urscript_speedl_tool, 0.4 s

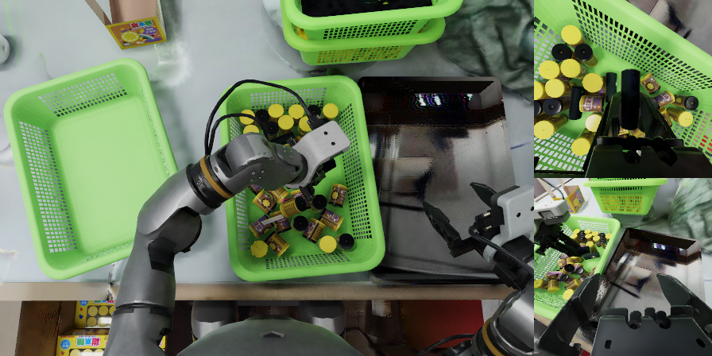R 286 538 84, -33 60 73, 93 8 35, 82. L 95 625 146, 48 86 17, 52 -13 -84, 23. Camera 708, 1 98 21, 100 -1 0

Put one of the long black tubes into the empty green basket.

speedl(in_tool([0.000, 0.000, 0.000, 0.00, 0.00, 0.00]), a=5) # right
rq_move(0) # right
speedl(in_tool([-0.082, -0.033, -0.114, -0.02, 0.22, 0.05]), a=5) # left
rq_move(255) # left
